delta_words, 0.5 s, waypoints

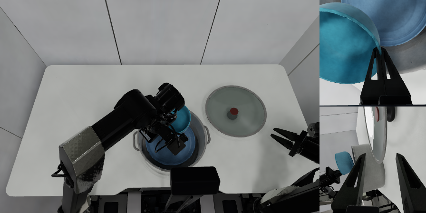R 434 671 245, -68 33 65, 24 94 -22, 41. L 16 604 236, 23 95 20, -73 31 -61, 4. Camera 764, 1 88 47, 100 -1 0

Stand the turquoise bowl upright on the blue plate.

R left 21 down 15 away 24 tipaway 0 close 5 L left 8 down 39 near 29 tipnear 4 cw 3 tipleft 6 close 4
